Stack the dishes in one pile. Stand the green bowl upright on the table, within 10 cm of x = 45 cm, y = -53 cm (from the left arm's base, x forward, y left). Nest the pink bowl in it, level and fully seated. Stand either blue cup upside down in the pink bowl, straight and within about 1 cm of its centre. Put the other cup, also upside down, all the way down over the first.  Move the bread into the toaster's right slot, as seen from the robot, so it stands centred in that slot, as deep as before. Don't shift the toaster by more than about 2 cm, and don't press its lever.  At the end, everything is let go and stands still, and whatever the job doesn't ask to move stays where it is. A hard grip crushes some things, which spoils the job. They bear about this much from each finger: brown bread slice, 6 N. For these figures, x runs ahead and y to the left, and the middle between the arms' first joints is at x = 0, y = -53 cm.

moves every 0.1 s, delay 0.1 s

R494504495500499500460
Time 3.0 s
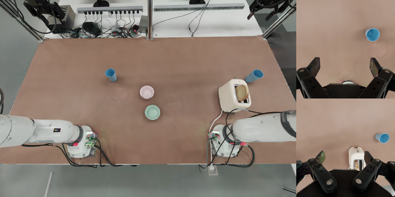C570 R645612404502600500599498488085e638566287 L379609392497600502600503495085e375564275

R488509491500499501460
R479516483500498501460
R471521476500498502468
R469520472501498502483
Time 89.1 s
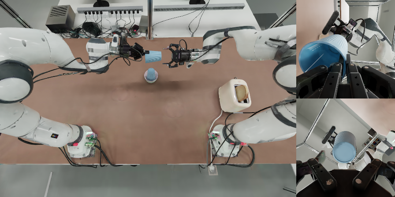C570 R520655382400500497502561421085e626574304 L500646382599513502513401501004e387570293

R502497498 L498498499
R502497497 L498498499
R502498497 L498498499
R502498497 L498498499
R502498497 L498499498
R502498497 L498500498
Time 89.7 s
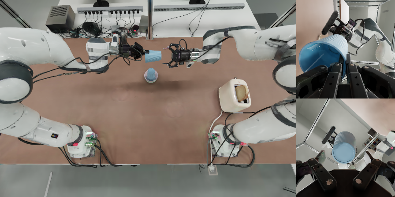C570 R520655383400500497502561421085e626574304 L500645382599513502513401500004e387570293

R502498497 L499501498
R502499497 L499501497
R502500497 L499501497
R502501497 L499501497
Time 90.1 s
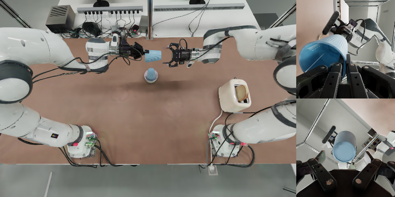C570 R520654383400500497502562421085e626574304 L499645382599513502513401500004e387570293

R501501498 L499501498
hold
hold
hold
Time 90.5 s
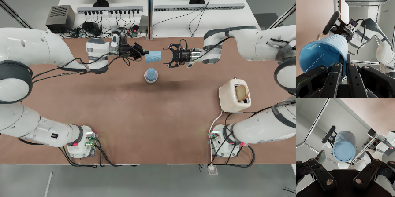C570 R520654382400500497502562421085e626574303 L499645381599513502513401501003e387570293

hold
R494499501500499499500
R489498502
R483499503500498498500
R479499504
R482500506
R482500507
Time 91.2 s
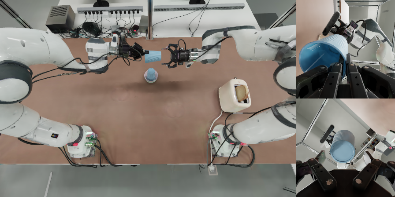C570 R517654380400501496504562422085e625574303 L499645381599513502513401501003e387570293

R483501508
R483502509
R485502510
R485503510
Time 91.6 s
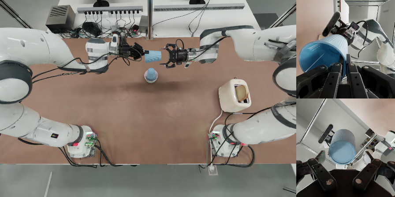C570 R514653380400502495505562422085e624574303 L499645381599513502513401501003e387570293

R484503510
R483504510
R483505511
R486505511
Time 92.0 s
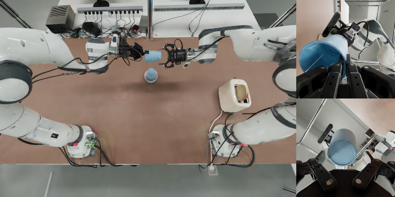C570 R512653379400502495505563422085e623574302 L499645381599513502513401501003e387570293

R489505512
R491505512
R491505512
R491505512
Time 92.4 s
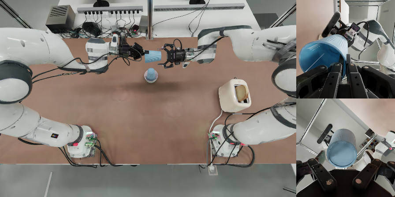C570 R511653379400502495505563422085e623574303 L499645381599513502513401501003e387570293

R492504510
R495503508499500501460
R498502505499500501460
R501500502500500500460
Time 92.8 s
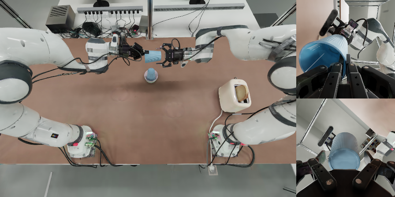C570 R508654382400502495505561421077e622576306 L499645381599513502513401501003e387570293

R502498500500500500460
R503498498500500500460
R503498498500500500460
R503498498500500500460
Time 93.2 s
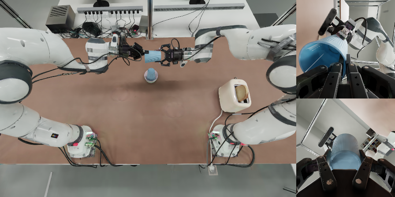C570 R508655382400501496504561421064e622576307 L499645382599513502513401501004e387570293

R503498498
R503498498
R503498498
R503498498
R503498498
R503498498
R503498498
R503499498
R502499499
R502500499
hold
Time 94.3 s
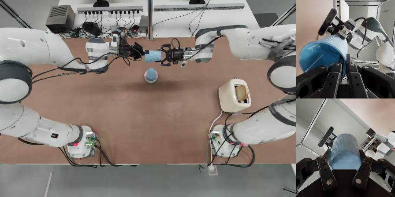C570 R508654382400502496504561421064e622576306 L499645381599513502513401501004e387570293

L499501501
L499501501
L499501501500499500526
L499501501500499500526
L499501501500499500526
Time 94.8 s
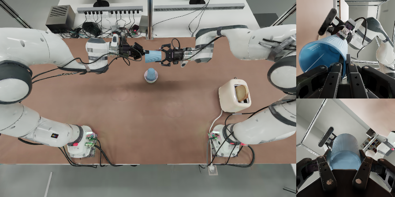C570 R509654382400502496504561421063e623576306 L500645381599513502513401501009e387570293

R499500498 L499501501500499500515
R496501495 L499500502
R495501495 L500499502
R495502495
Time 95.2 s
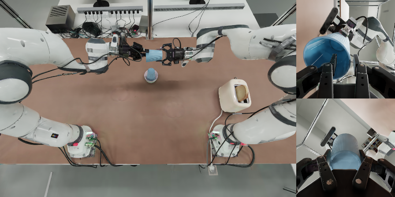C570 R510654383400501496503561421063e623576306 L499645381599513502513401501029e387570293

R495501496
R497501498
hold
R500501502
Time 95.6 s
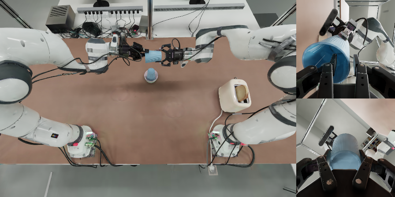C570 R509654382400501495504561421063e623576306 L499645381599513502513401501029e387570293

R501502502
R501502502 L492498501
R501502502 L483497500
R506502502501500498490 L469495499
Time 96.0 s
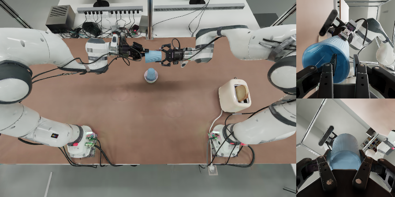C570 R509654382400501495504561421063e623576306 L499645382599513503513401501029e387570292

R512502501501500497490 L457494496
R515501500501500497490 L455493493
R513502499500500493490 L451494490501503500500
R509504498500500489490 L450494488501504501500
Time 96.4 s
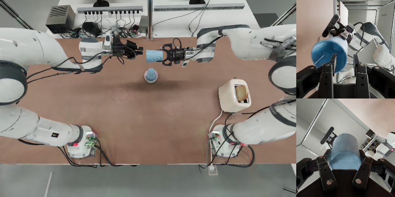C570 R511655383400503496505562421063e623575305 L488644384599512505512401501029e384568290

R506505498500499486490 L449494487500504501500
R502502497499499489490 L462496487500503501500
R499504498499499488490 L462496487499503501500
R497507499499499485490 L460496486499504501500
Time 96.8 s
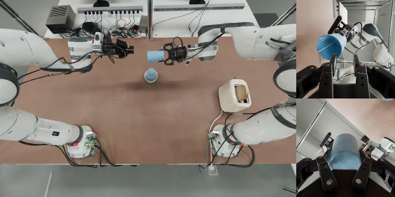C570 R513656383401515496512561422063e623573301 L475642384599512506512401500029e380567286

R496509500499499484490 L459496487499504501500
R492509503500500481490 L461496489498503501500
R490508505500500478490 L465497489498503502500
R488509506500500476490 L478498488498503502500
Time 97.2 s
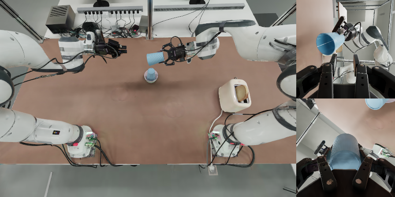C570 R514660383406534496524558422063e622571298 L464641384599511505511401499029e378566283

R487508506500500475490 L487499488498504502500
R487509507500500475490 L494500488497504501500
R487511508500500476490 L497501488497504501500
R488512508500500476490 L497501489497503501500
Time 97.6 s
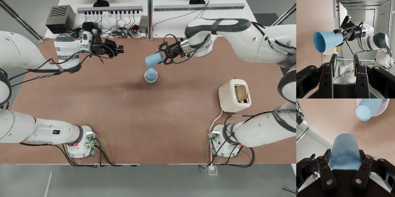C570 R512662383419559497540550423063e620571295 L460640383599511505511401499029e377565282

R488514509500500476490 L496501490498503502500
R487516510500500475490 L496500492498503501500
R485518512500501475490 L497499495
R484521513500501475490 L498499498
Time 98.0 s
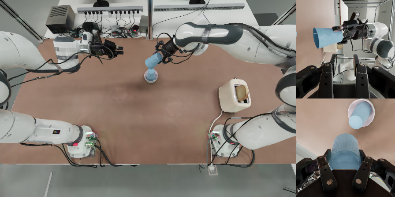C570 R511664383439579498552539424063e617571294 L459640381599512503512401500029e377565281

R483523512499500475490
R485524512498500475490
R486525513498500474490
R487525514498500474490
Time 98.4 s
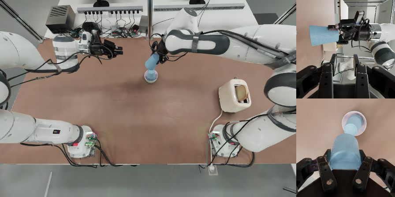C570 R509667383462592500560525424063e610574296 L459640381599512502512401501029e376565281

R487525514498500473490
R487528514499500475490
R488530514499500478490
R490530513500500482490
